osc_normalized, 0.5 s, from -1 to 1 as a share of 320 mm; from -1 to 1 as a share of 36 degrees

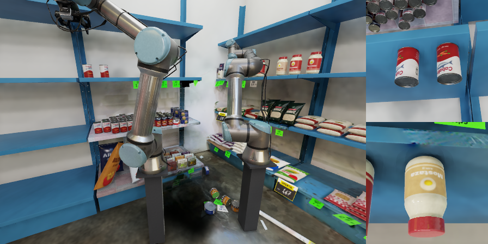R 745 -599 957, 41 -78 -48, 89 46 1, 73. L 199 656 1051, 84 14 -53, -17 99 0, 66. Camera -771 231 794, 96 -12 -26, -13 -99 -1

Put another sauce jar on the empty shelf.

[0.001, 0.003, -0.001, -0.001, 0.001, 0.011, -0.66, 0.000, 0.000, 0.000, 0.000, 0.000, 0.000, -0.52]
